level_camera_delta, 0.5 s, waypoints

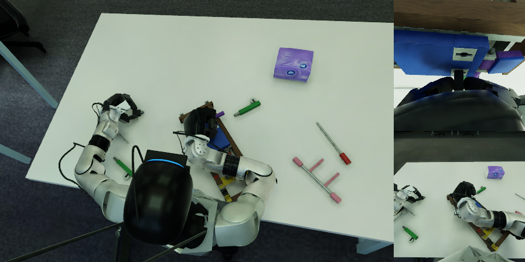R -61 815 442, 56 75 36, -53 0 85, 11, tips -27 77 126, -26 96 121, -56 44 53. L -354 890 547, 58 81 7, -10 -1 100, 22, tips 23 68 122, 28 102 123, 53 40 49. Camera 902, -12 88 45, 99 14 0

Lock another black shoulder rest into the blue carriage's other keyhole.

R498501499500513502489t500500500i500501500m500500500 L501502499498500500478t500500500i500500500
